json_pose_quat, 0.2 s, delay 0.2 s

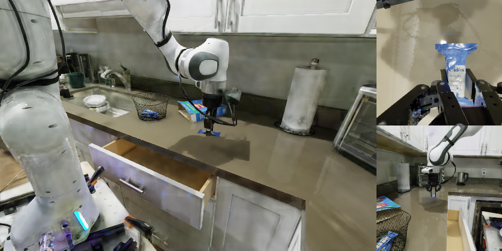R 515 -85 72, -1 0 -100, -89 -46 1, 27. Camera -19 -499 430, 63 64 -44, 72 -70 2
{"arm": {"position": [0.515, -0.085, 0.072], "rotation": [0.002, 0.855, -0.519, -0.003], "gripper": 0.027}}

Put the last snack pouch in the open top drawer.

{"arm": {"position": [0.460, -0.001, 0.068], "rotation": [-0.010, 0.701, -0.710, 0.066], "gripper": 0.000}}
